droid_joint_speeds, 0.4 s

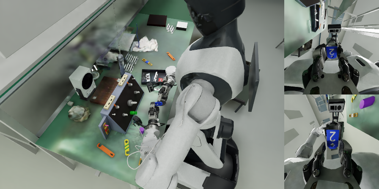R joints -107 -76 71 -118 3 16 66, 182 71 197, 1 100 -10, -24 -9 -97, 44. L joints 52 -19 9 -112 -52 -46 -17, 209 99 187, 34 -94 0, 25 9 96, 34. Camera 48 628 995, 26 -56 -79, -91 -41 0

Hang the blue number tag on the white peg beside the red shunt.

[-0.02, 0.02, 0.04, -0.03, 0.01, 0.00, 0.01, 0.62, 0.00, 0.00, 0.00, 0.00, 0.00, 0.00, 0.00, 1.00]
